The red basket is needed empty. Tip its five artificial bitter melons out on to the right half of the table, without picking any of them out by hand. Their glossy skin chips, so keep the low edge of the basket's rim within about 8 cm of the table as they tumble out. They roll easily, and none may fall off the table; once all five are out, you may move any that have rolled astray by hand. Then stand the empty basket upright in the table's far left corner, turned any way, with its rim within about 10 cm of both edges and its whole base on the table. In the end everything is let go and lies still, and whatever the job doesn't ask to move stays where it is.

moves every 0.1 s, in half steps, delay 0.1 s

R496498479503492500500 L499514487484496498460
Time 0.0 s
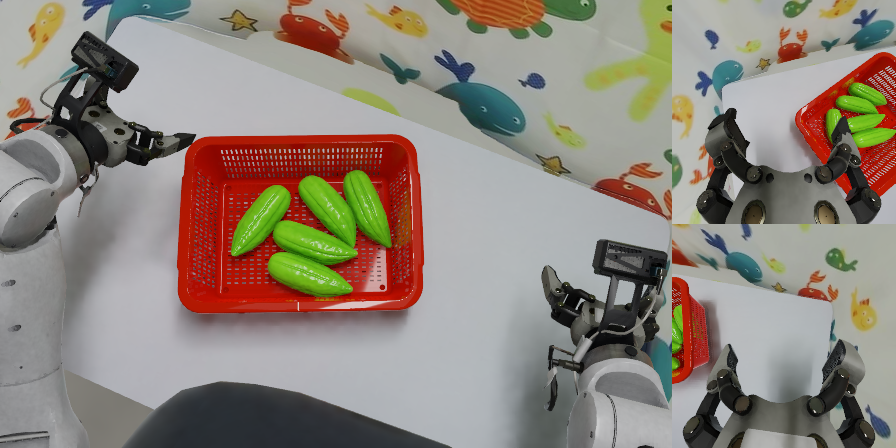C575 R583706287519561577597498477121e548697168 L442698343545560566581503442121e415693229

R495494457504484502500 L501526475470492495460
R500496445504482499500 L502526473466490494460
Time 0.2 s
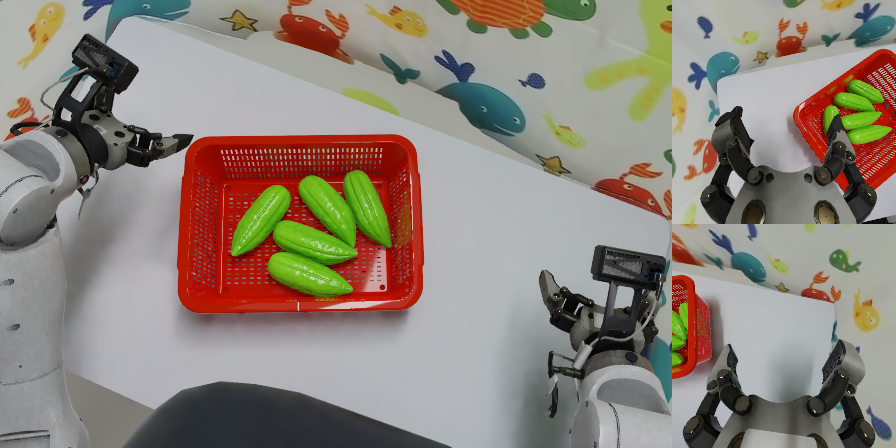C575 R581706285515560579598499482121e548696165 L441701341544565562583497444099e415693230

R501496443504482499500 L502526473465490492460e460490519
R500498442503482500500 L503526475465492492472e446486519
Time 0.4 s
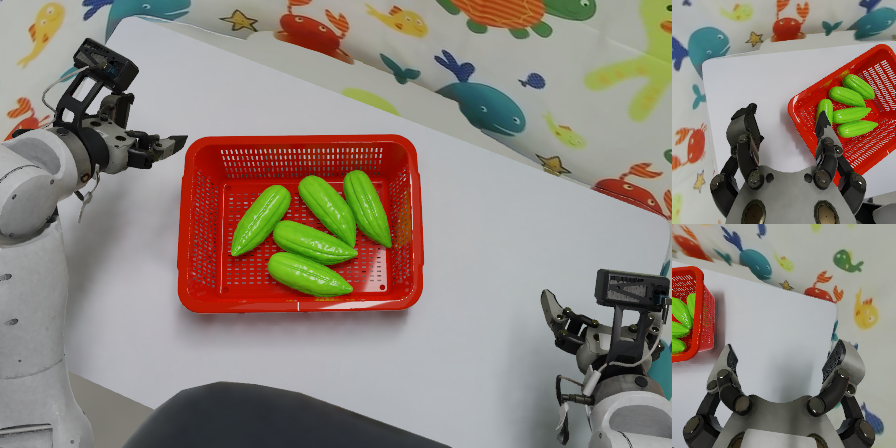C575 R581705280509558581599500489121e549695159 L442704338544571555585487449070e414692232

R500496442504482499500 L495534469465494498487
R498496443504482499500 L499534470465492495500
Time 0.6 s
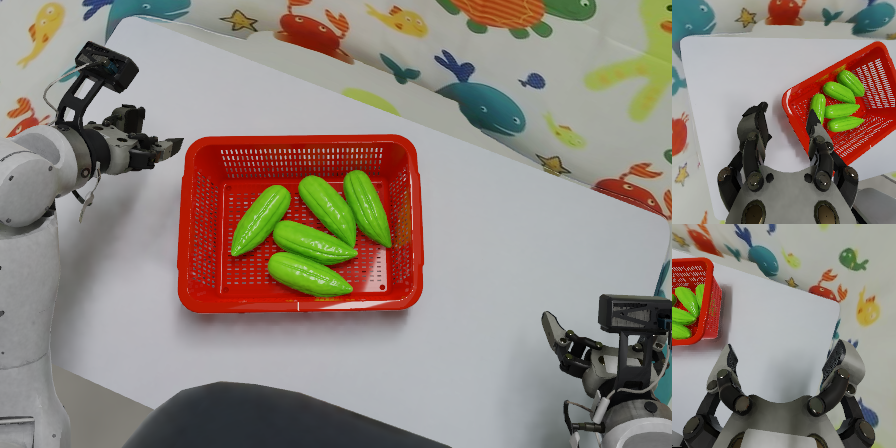C575 R580704274503556583600500496121e549692153 L442707334544577546586478454051e409691234

R498498443503482500500 L499530473466490496500e410464522
R500496445503482500500 L494534470465492498500e410458522
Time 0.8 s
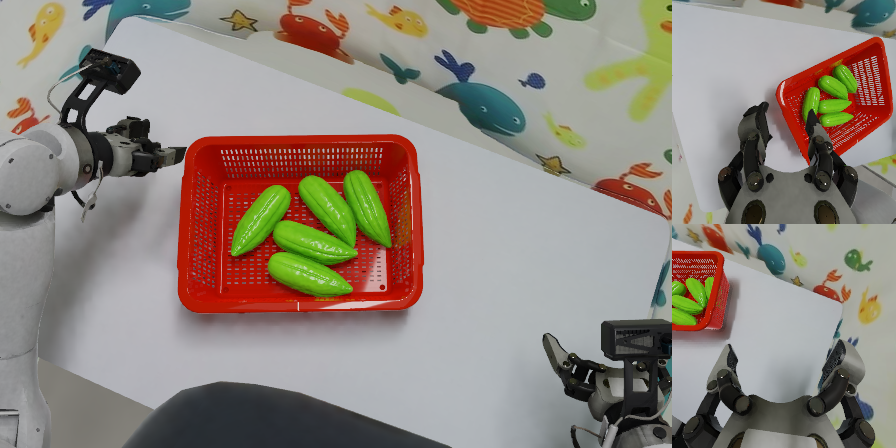C575 R579703269497555584600500504121e549690147 L443710332545581538587470461050e402689236

R500496445503482497500 L494536467465494498500
R500496448503484497500 L495534472468492498500
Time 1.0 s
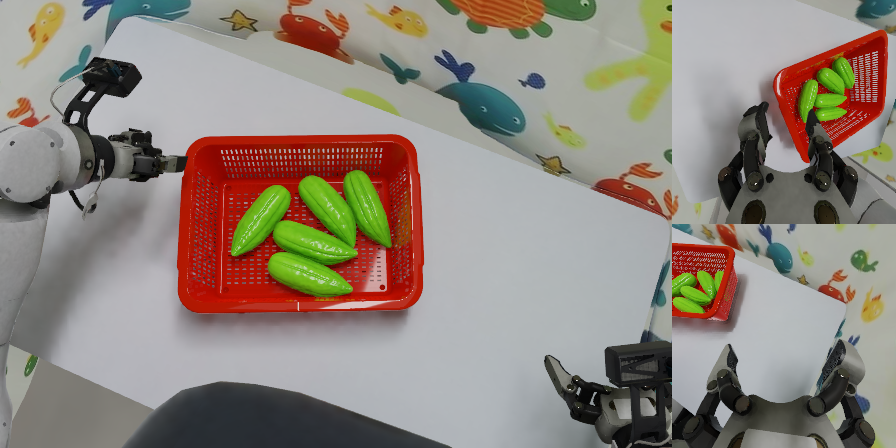C575 R578703263491553584599500511121e549687142 L442713328546584528587463468050e394685238

R499498456503486500500 L498526477472494497500e456468523
R499498465503488500500 L498518483479496498500e461470520
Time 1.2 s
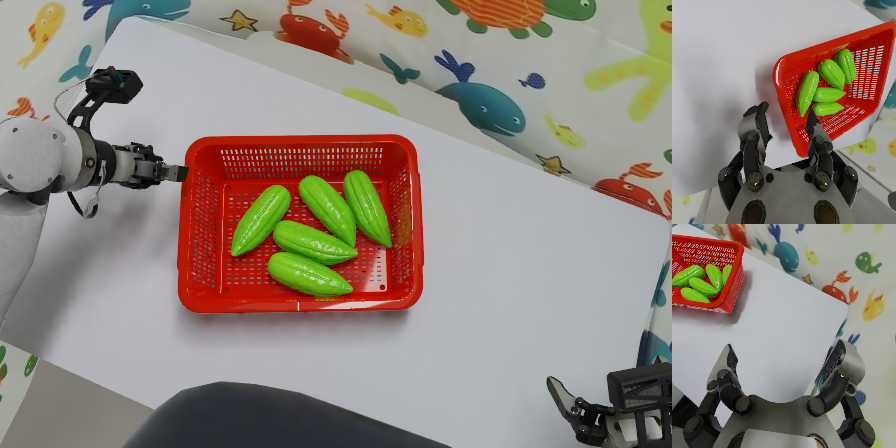C575 R578702259486552584599500517121e549684138 L442716325547586519587458475050e390682240

R502502479 L493510493489498503500
R503502483500496500500 L499508493489498500500
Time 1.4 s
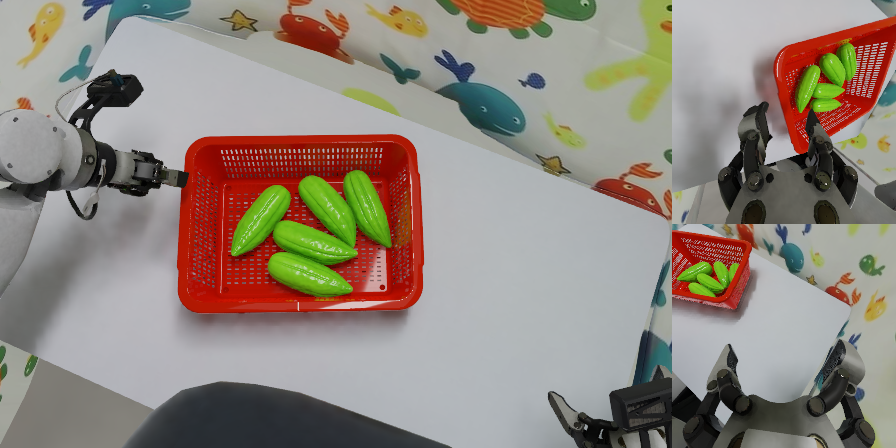C575 R578702256482551584598499521121e549682135 L442718323547587514588457479050e387679242

R500500483500494500500e517476475 L500508492489496497500e476478512
R500500483500496500500e520470472 L499510493490496498500e467472512
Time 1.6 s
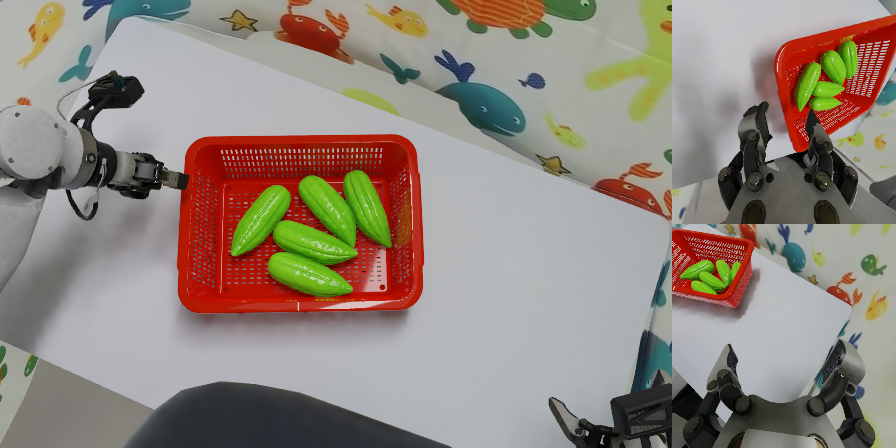C575 R577701254481551584597500523121e550681134 L443718323548587511587455482050e386678243

R499502482500494500500 L492512491490498501500
R500502483 L496512490489498500500
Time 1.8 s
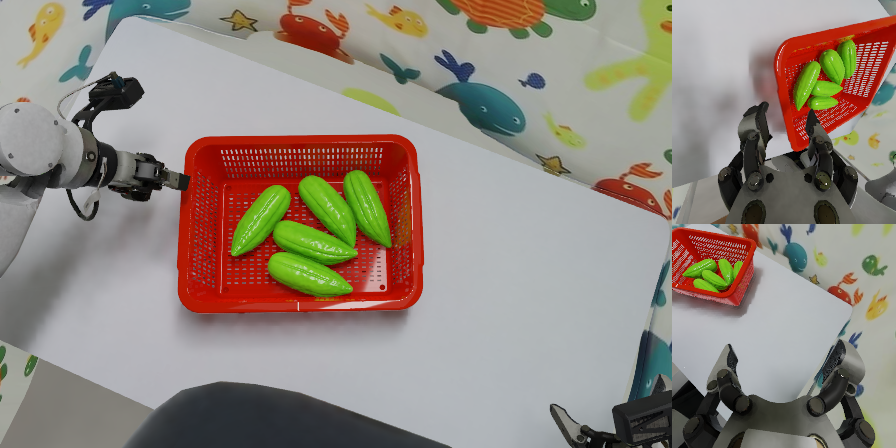C575 R577701253479550584597499524121e552678131 L442719322548587509587454484050e383676244

R502502484500496500500 L497508491490498498500e479476512
R500500486500494500500e520472478 L500506494492498500500e471468514
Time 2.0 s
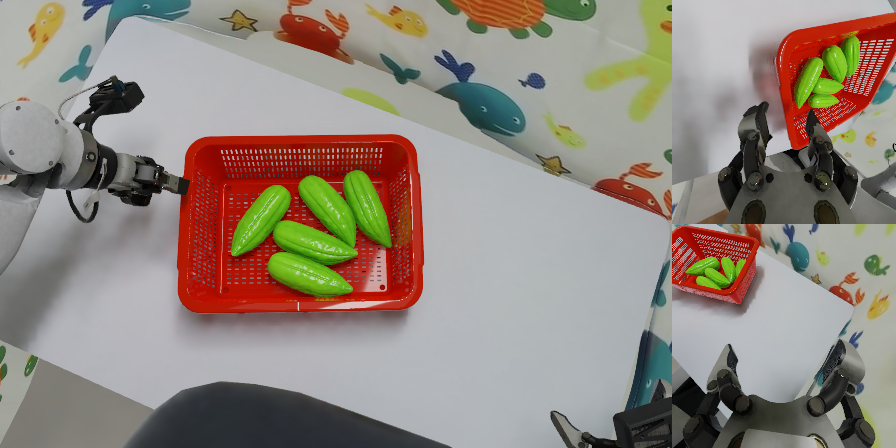C575 R577701251478550584597499526121e552677130 L442720321549587506587452487050e382675244

R500500492e520476481 L493506496
R500504494 L499504499
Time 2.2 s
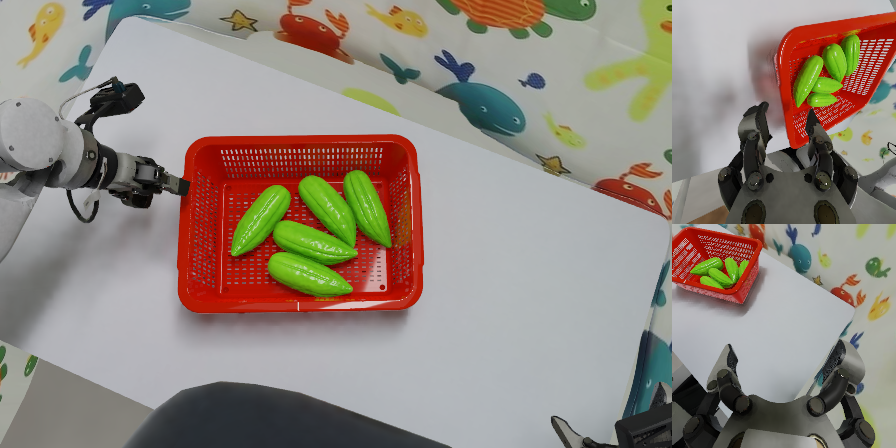C575 R577701250476550583596499528121e553675129 L442721320548587504587452489050e380672246

hold
hold
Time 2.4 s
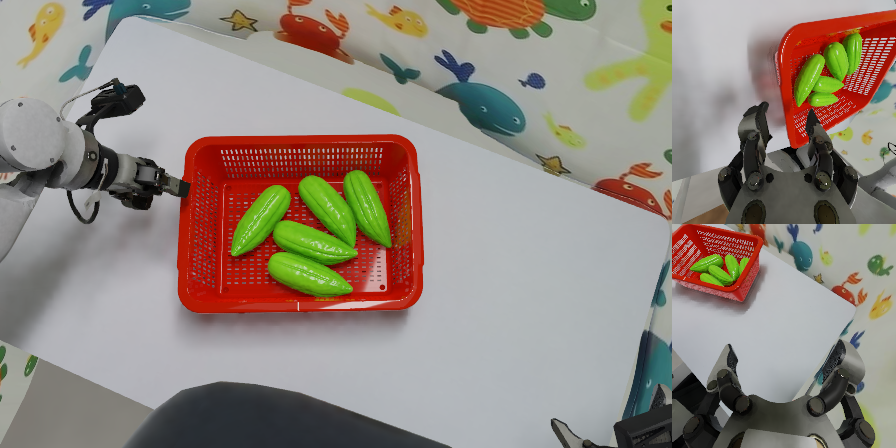C575 R577701250476550583596499528121e554674128 L442721320548588504587452489050e380672246

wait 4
L518522502493498498500
L532542505486496497500
L537544504486496497500
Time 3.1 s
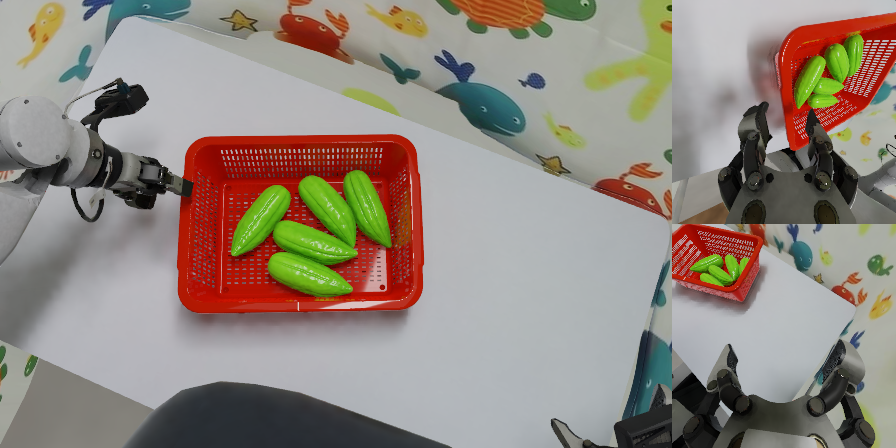C575 R577701250476550583596499528121e554674128 L444724321548587501587452491050e381673247

L528536501489498497500e504490527
L523530498492498497500e494480525
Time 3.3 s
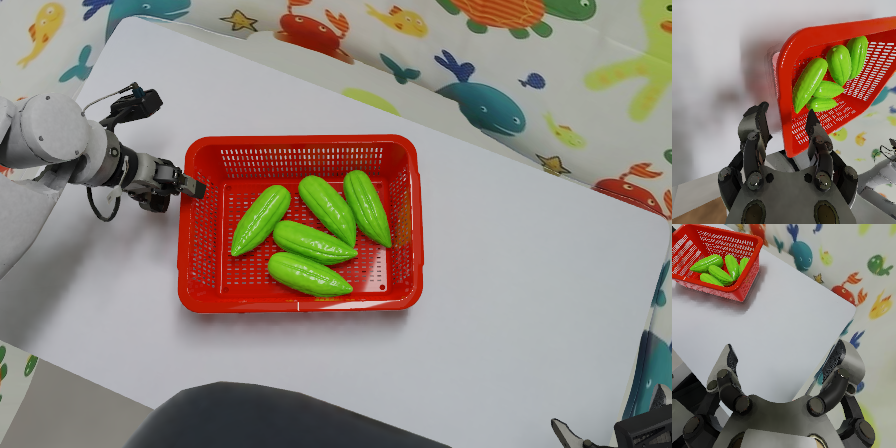C575 R577701250476550583596499528121e554674128 L448728321550587498586450495050e384673250

L509528497493498501500
L513520496493498498500
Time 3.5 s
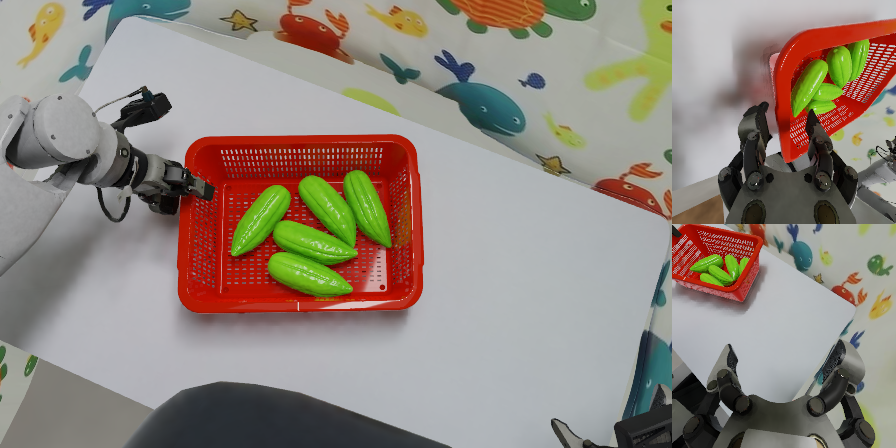C575 R577701250476550583596499528121e554674128 L449731321550586496586450497050e383672252

L514516497493498498500
L511514497e494486517
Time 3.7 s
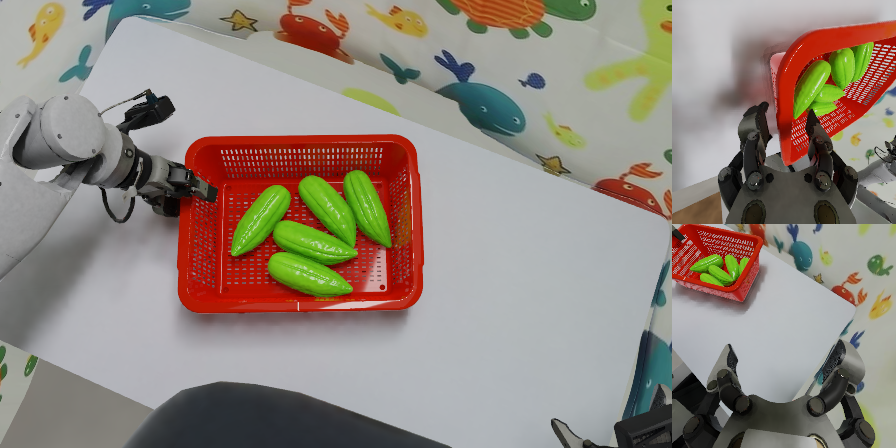C575 R577701250476550583596499528121e554674128 L450733321551586494586449499050e384672253

L507508499e487478515
L499510499
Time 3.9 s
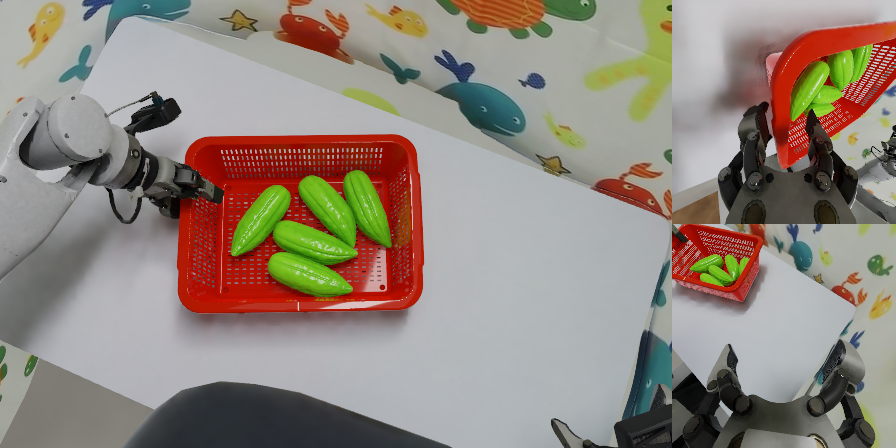C575 R577701250476550583596499528121e554674128 L452734320551586493586448500050e384671254

L506510497
L509512497
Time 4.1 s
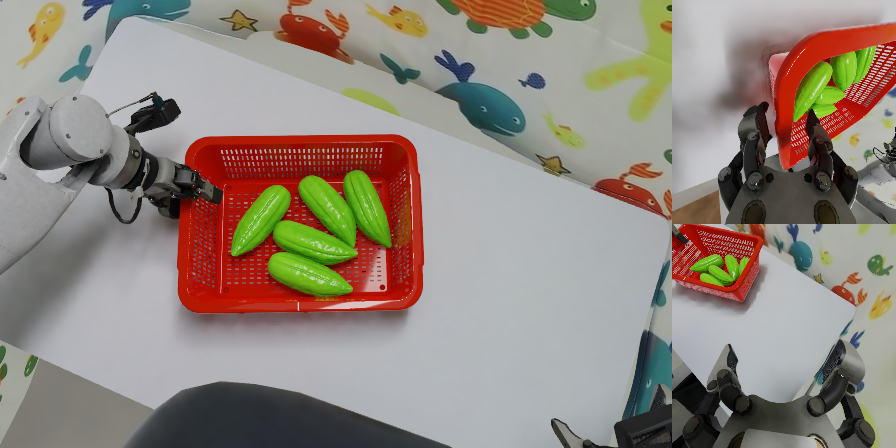C575 R577701250476550583596499528121e554674128 L451735320551586493586449500050e383670255

L509510497e497492508
L506506497499500499460e494490508
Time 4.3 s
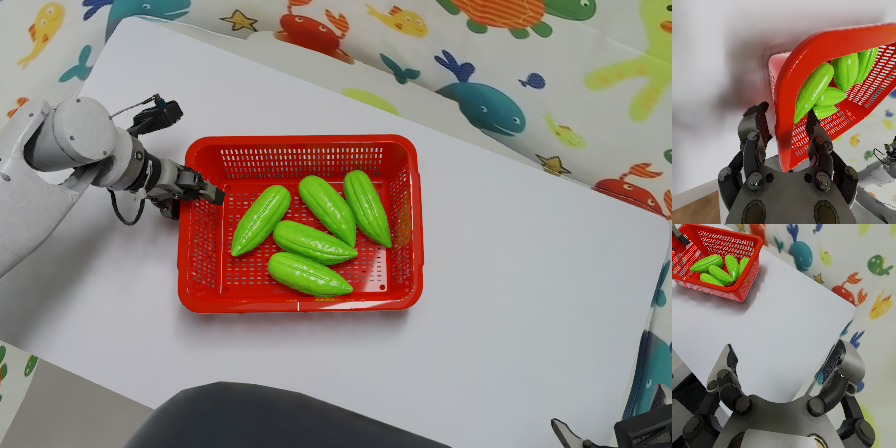C575 R577701250476550583596499528121e554674128 L452736320551586493586449500050e383670255

L497502500499502501460
L499500501500500500464
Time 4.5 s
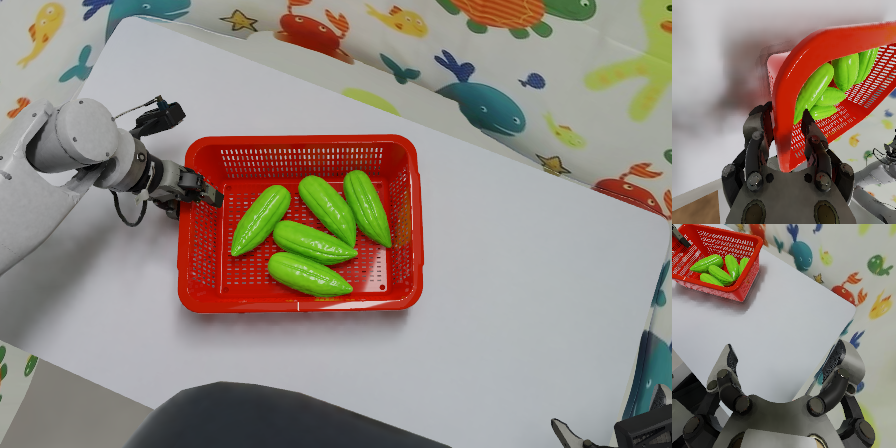C575 R577701250476550583596499528121e554674128 L453737320551586493586449500027e383669256

L501498499500500500483
L501498499500500500491
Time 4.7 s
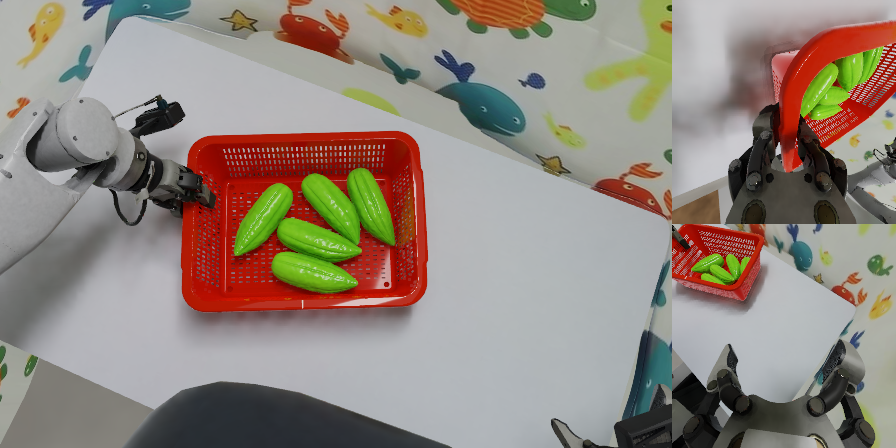C575 R577701250476550583596499528121e554674128 L452737320551586493586449500011e383669256

L501498499500502500491
L503498497500502500491
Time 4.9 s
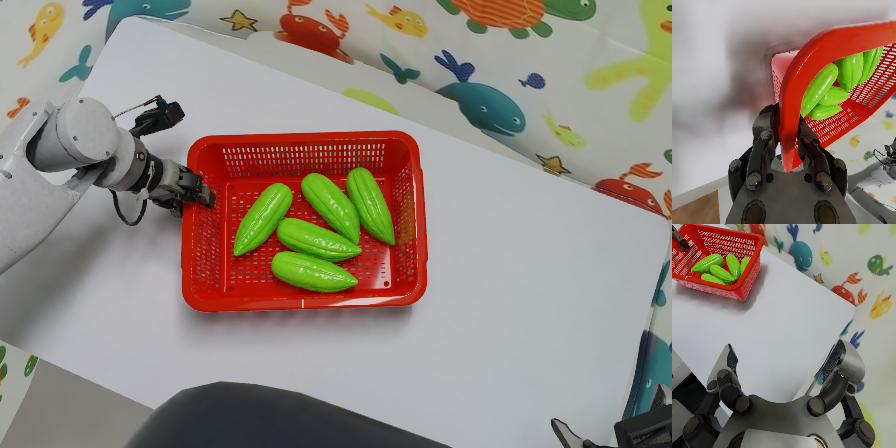C575 R577701250476550583596499528121e554674128 L452737320550586493586450500011e383669256

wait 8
L528470506504504499491
L558442511509508497491
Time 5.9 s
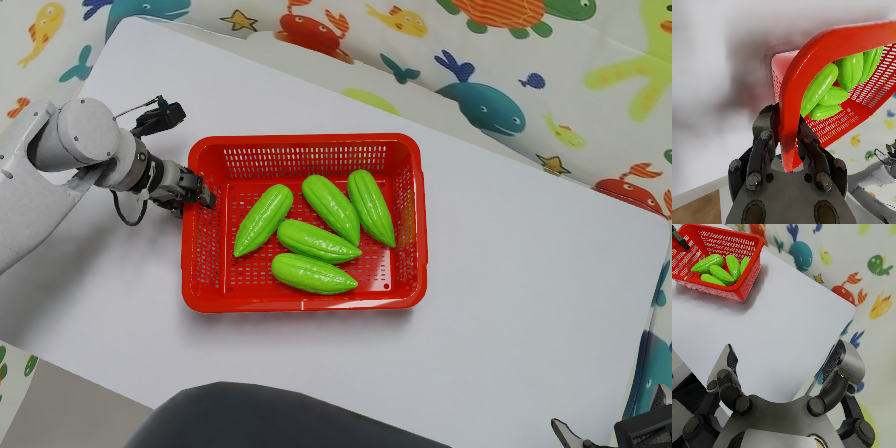C575 R577701250476550583596499528121e554674128 L453736320550586493587450499011e383669257

L575444517513512496491
L575466514514514497491
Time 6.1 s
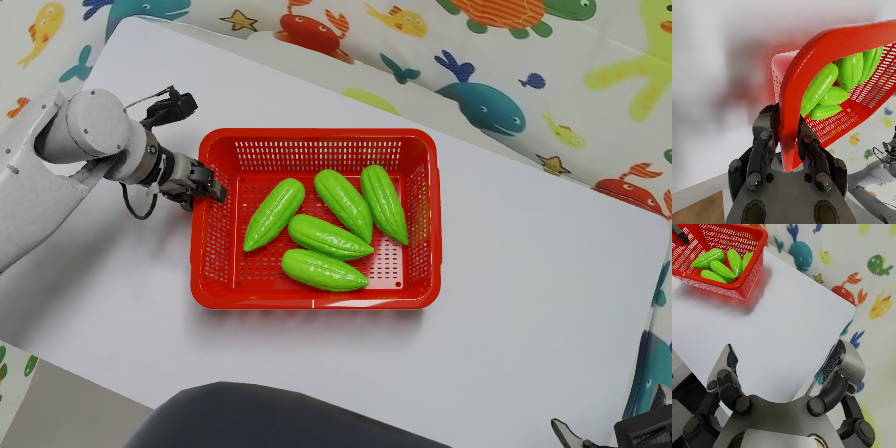C575 R577701250476550583596499528121e554674128 L459731321550586494586449495011e385669259

L570478513516512499491
L572476514517512498491e523498527
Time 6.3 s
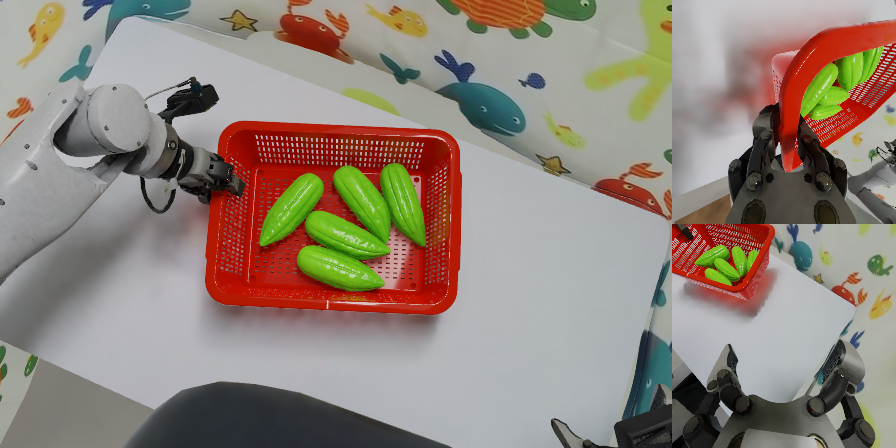C575 R577701250476550583596499528121e554674128 L466728323550586496586450488011e387669261

L572476514518512496491e525496529
L570476513517512498491
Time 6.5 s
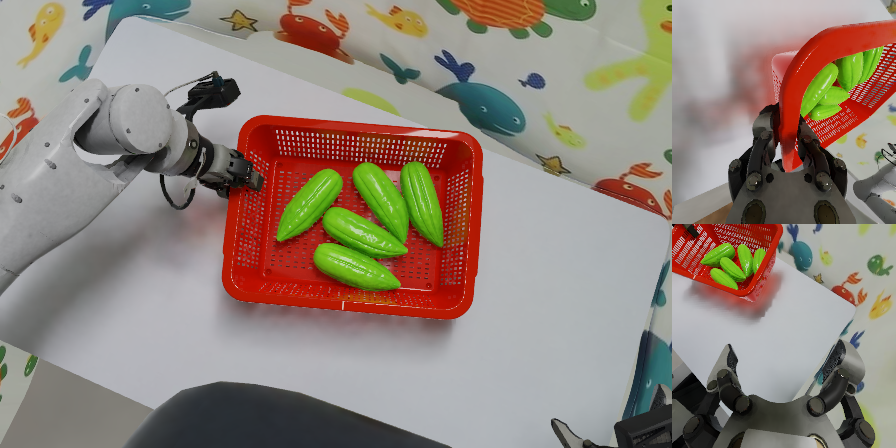C575 R577701250476550583596499528121e554674128 L473726324551586499585450482011e390669264

L570476513516512496491
L575476514517512495491
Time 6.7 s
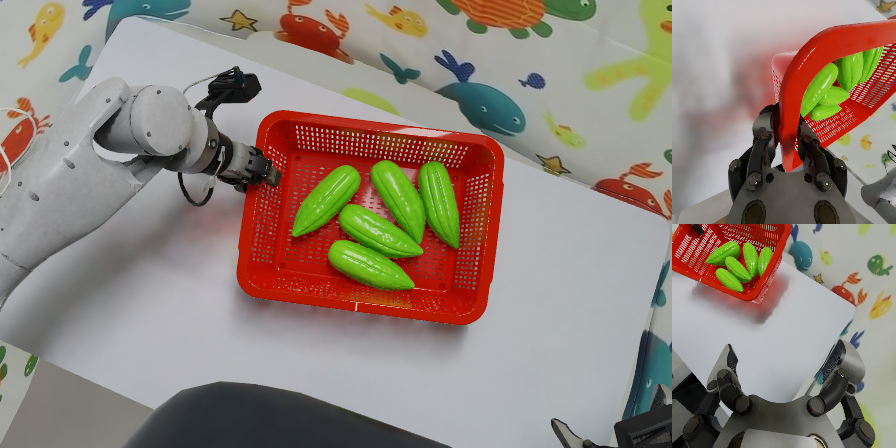C575 R577701250476550583596499528121e554674128 L480724325551586502583451475011e393670266

L572478514518512496491
L572480511517510495491
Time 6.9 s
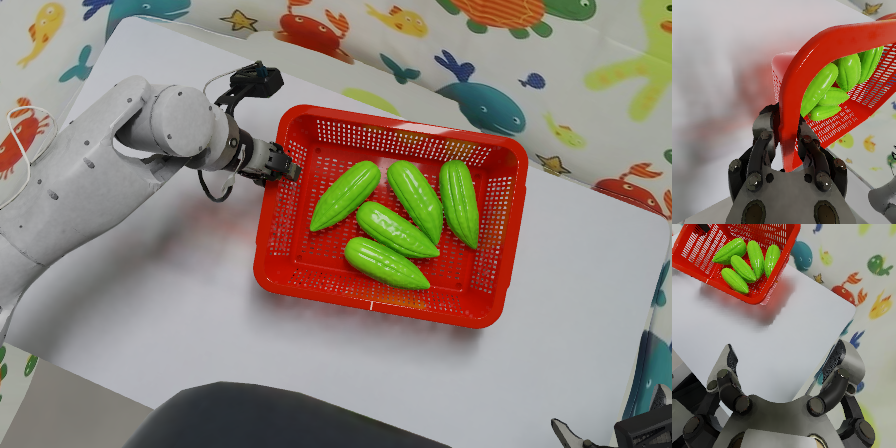C575 R577701250476550583596499528121e554674128 L487721327553585505582451468011e397670268

L573480513519510493491
L572482511517510495491
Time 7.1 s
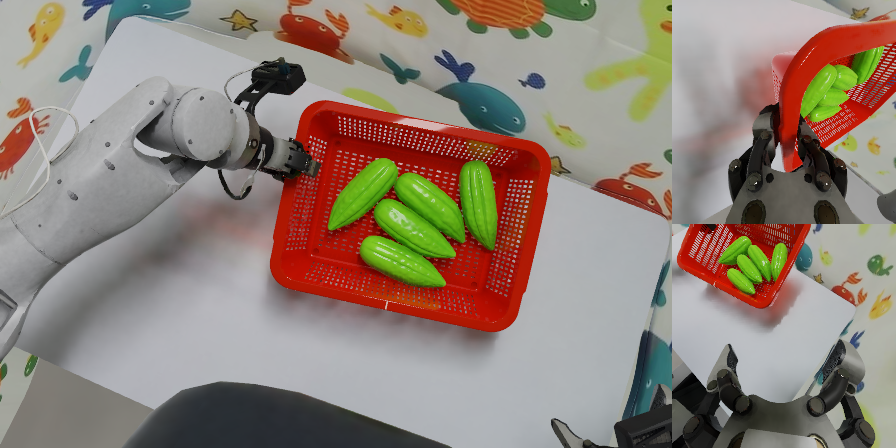C575 R577701250476550583596499528121e554674128 L494720328554584509579452463011e400671270

L573484510517510495491
L576484510519510493491
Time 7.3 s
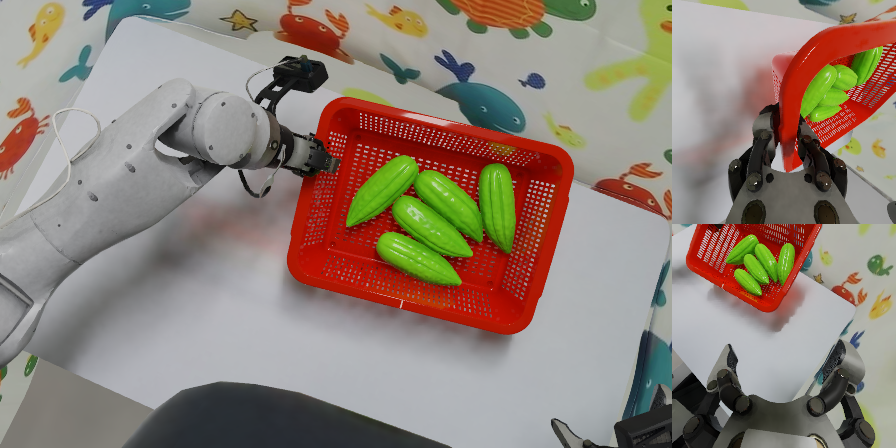C575 R577701250476550583596499528121e554674128 L501718329556582512577454457011e404672271

L575486509519510493491
L575488509519508493491
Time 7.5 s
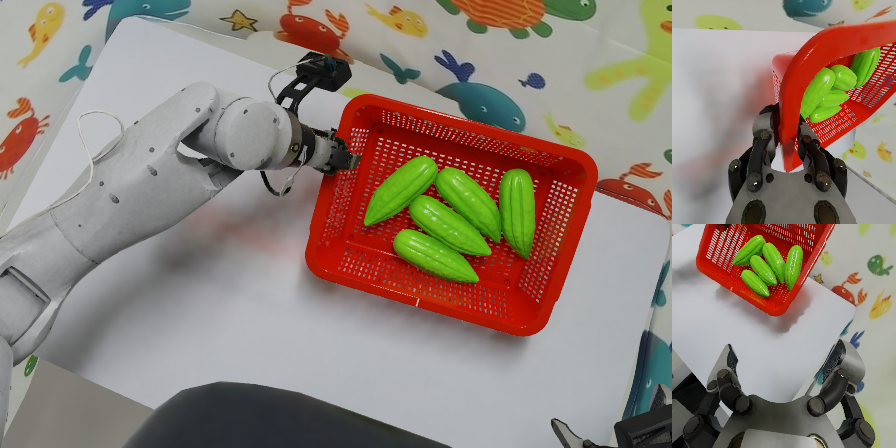C575 R577701250476550583596499528121e554674128 L508717330558580515575455451011e409672272

L573490510519508493491
L568490507516508493491
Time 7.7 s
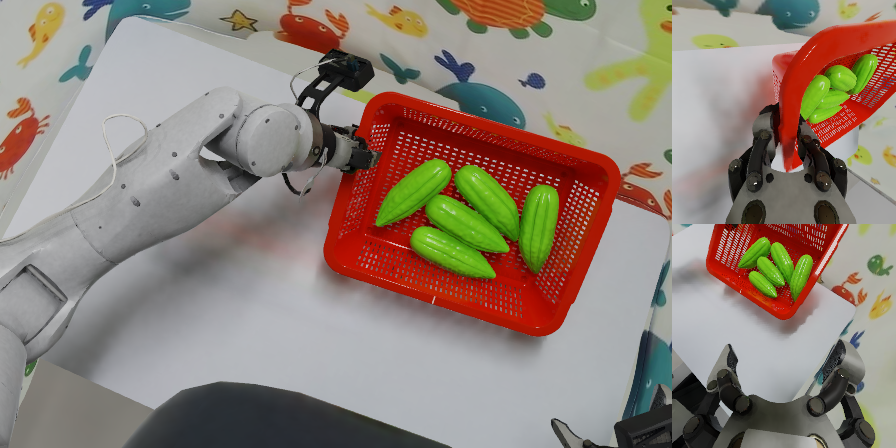C575 R577701250476550583596499528121e554674128 L516716331560578519572457446011e413673273

L544492505510506496491e531508498
L537494504510504496491e528510495
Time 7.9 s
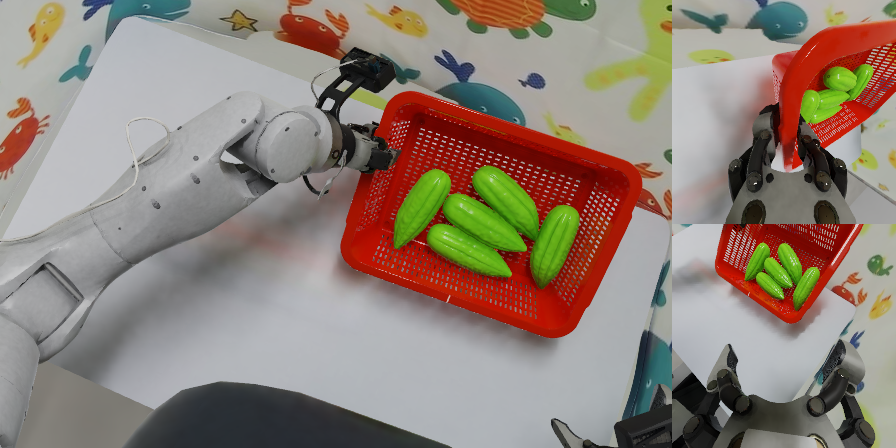C575 R577701250476550583596499528121e554674128 L521715332562576521570459442011e417673274

L538496505509502495491
L537500501509504495491
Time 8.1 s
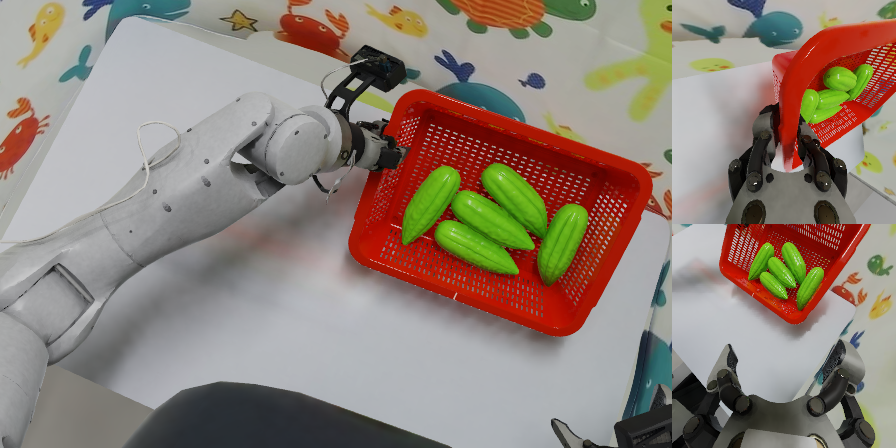C575 R577701250476550583596499528121e554674128 L525715332563574523569460440011e419674273

L530498502507504496491
L524496505506502497491
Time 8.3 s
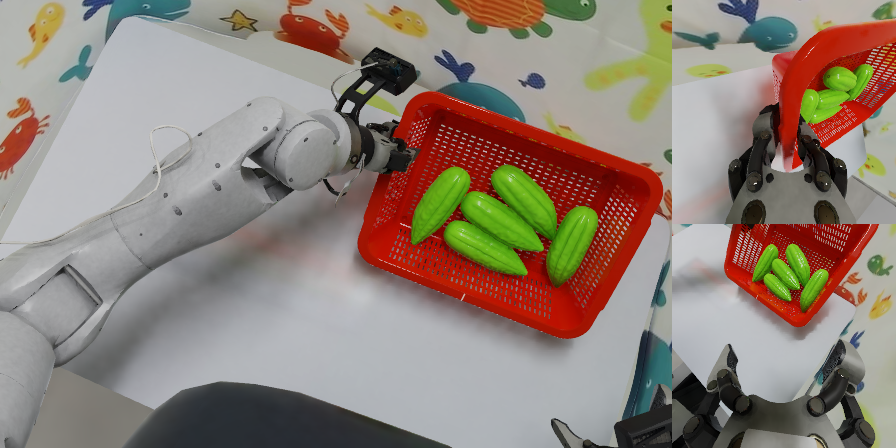C575 R577701250476550583596499528121e554674128 L528715332565573523567460438011e421674273

L521496505506502497491
L520496503506502497491
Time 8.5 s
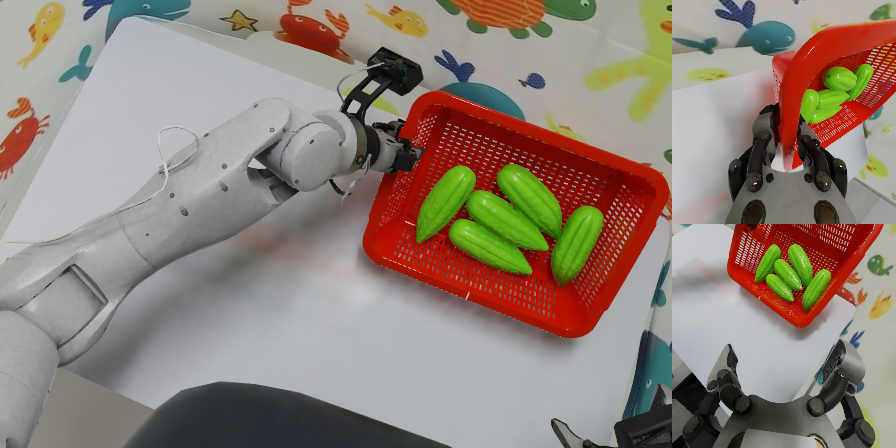C575 R577701250476550583596499528121e554674128 L530715333565572524567461437011e422674273

L520496503
L520494503504502496491
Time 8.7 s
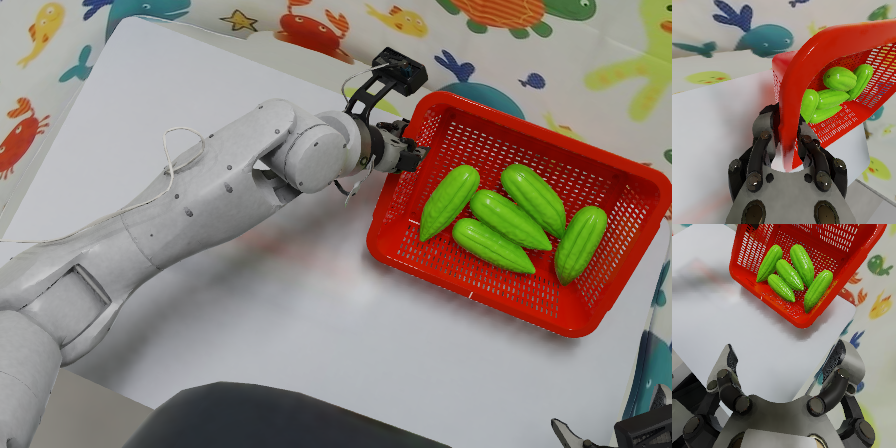C575 R577701250476550583596499528121e554674128 L531715333566571525566461436011e423674273

L518494502504502496491
L510498502
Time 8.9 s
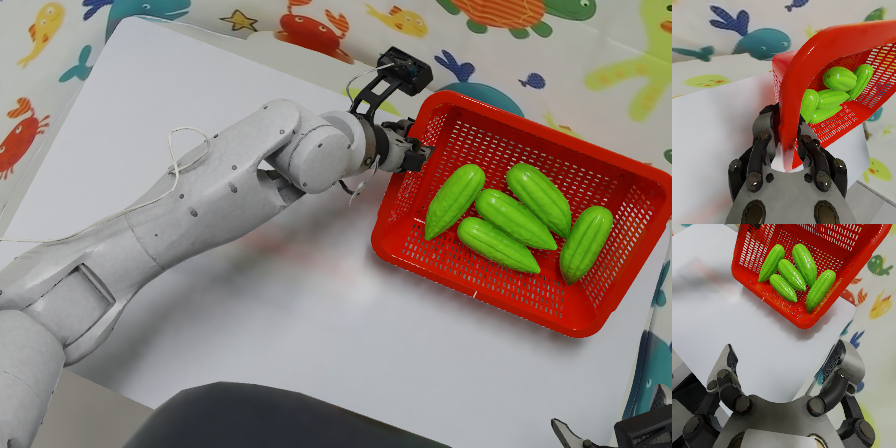C575 R577701250476550583596499528121e554674128 L533714333567570525565462435011e424674273

L507498502
L506496503
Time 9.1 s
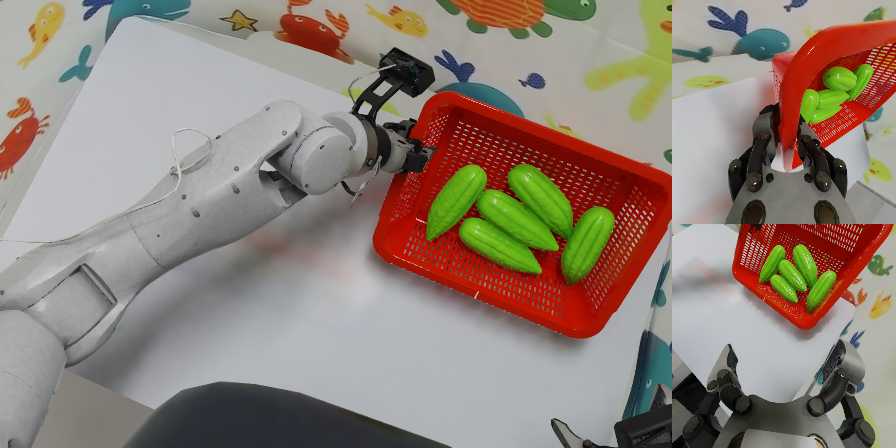C575 R577701250476550583596499528121e554674128 L533715333567570525565462435011e425674273

L507496502
L506496500
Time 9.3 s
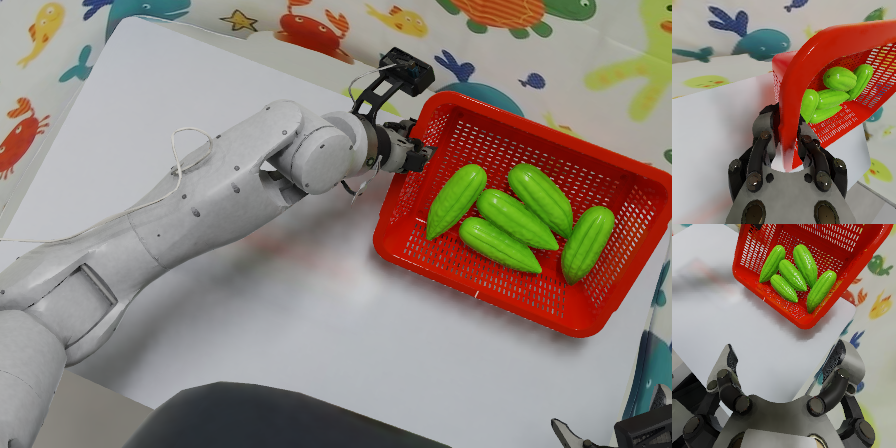C575 R577701250476550583596499528121e554674128 L533715333567570525565462435011e425674273

L504496502
L504496502
L504496502
L504496502
L504496502
L504496502
L503496500
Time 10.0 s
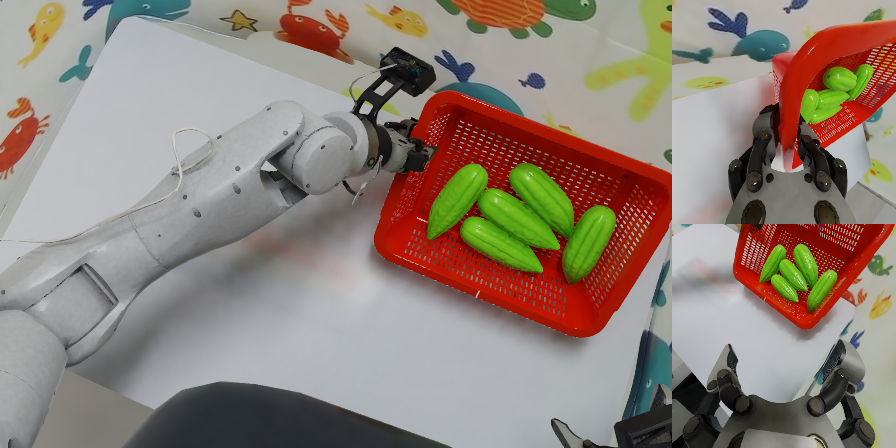C575 R577701250476550583596499528121e554674128 L534715333567570525565462435011e425674273

hold
hold
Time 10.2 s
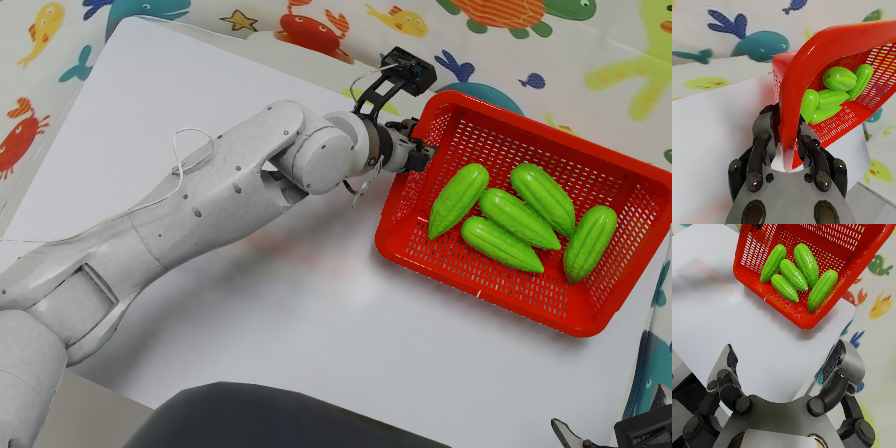C575 R577701250476550583596499528121e554674128 L534714333567570526565462434011e425675273

hold
L498496507510500496491
L498494513520500492491
L494500511523500492491
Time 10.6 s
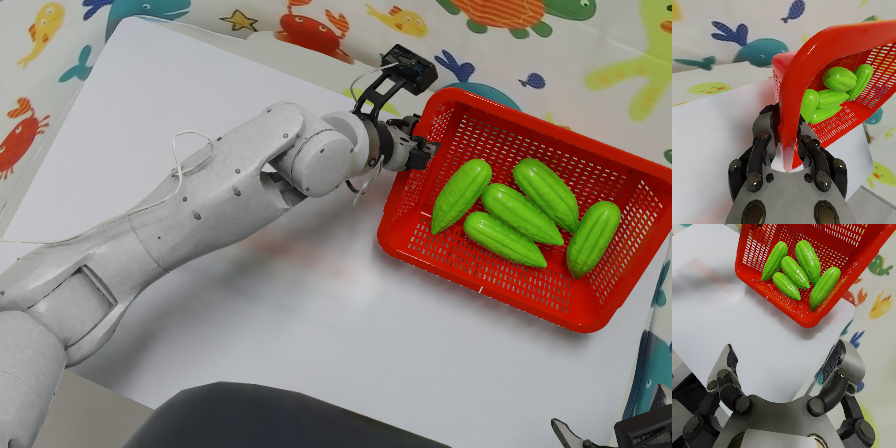C575 R577701250476550583596499528121e554674128 L535713334569566529564464432011e424675273

L494504508520500492491
L494502506517500492491
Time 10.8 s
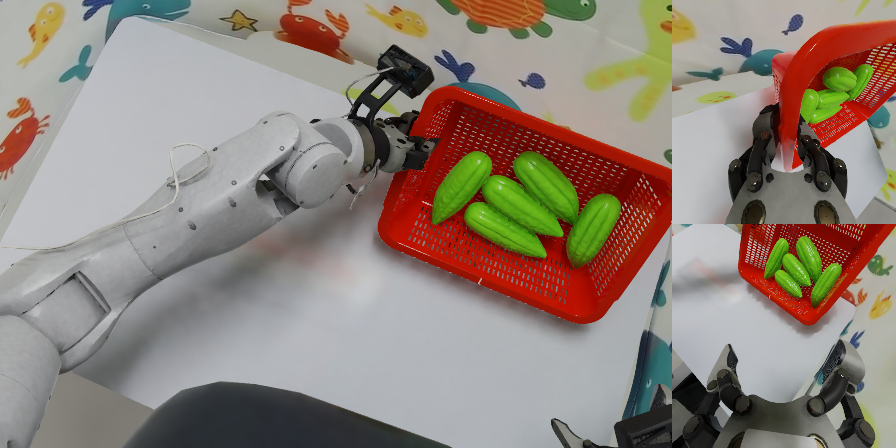C575 R577701250476550583596499528121e554674128 L534712336571561535563467429011e422676271

L494504506516500493491
L494506503514500495491
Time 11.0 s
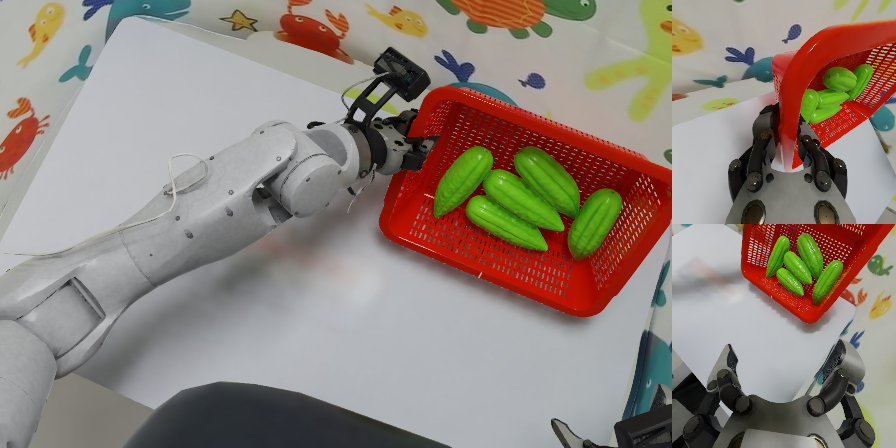C575 R577701250476550583596499528121e554674128 L534712337573557539562470427011e421677270

L494506503513500496491
L496504501513500496491
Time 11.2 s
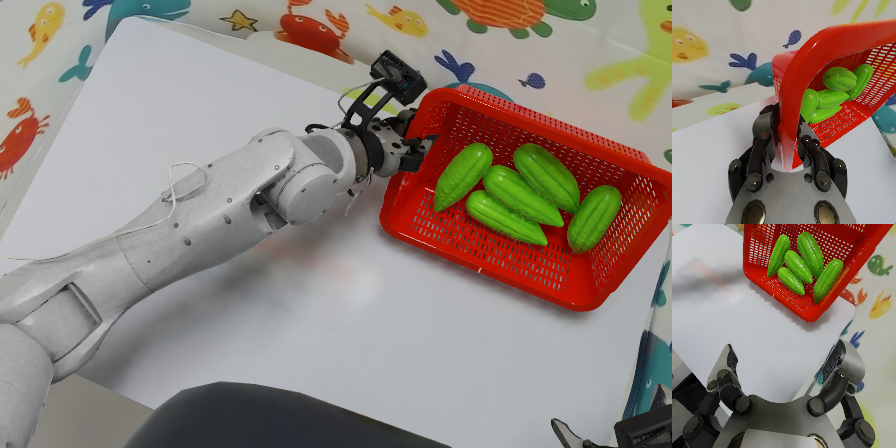C575 R577701250476550583596499528121e554674128 L534712337574553542561473426011e419678269

L496504501513500496491
L496506498510500496491
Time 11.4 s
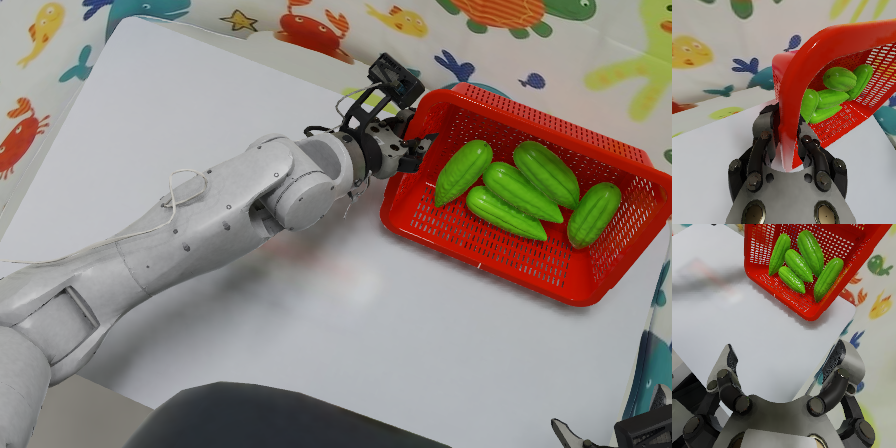C575 R577701250476550583596499528121e554674128 L534712338575549544561475425011e418678268

L496506498510500496491
L496506498510500496491
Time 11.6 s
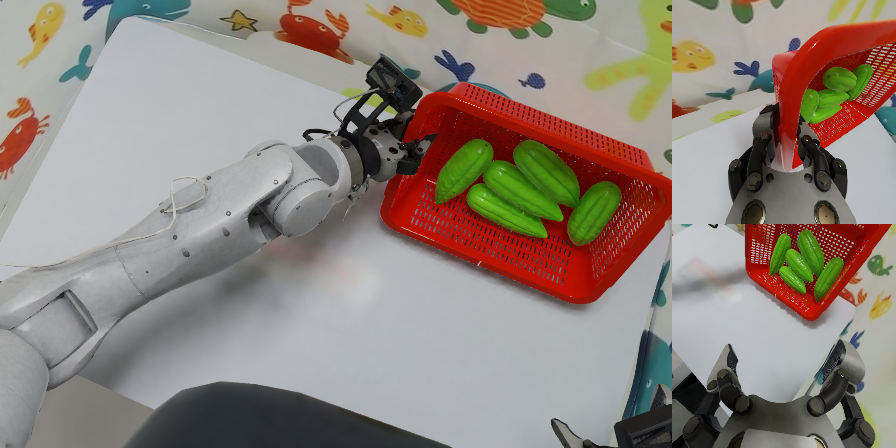C575 R577701250476550583596499528121e554674128 L534712338576546546561477424011e418679267

L496506498510500496491
L494506497513500496491
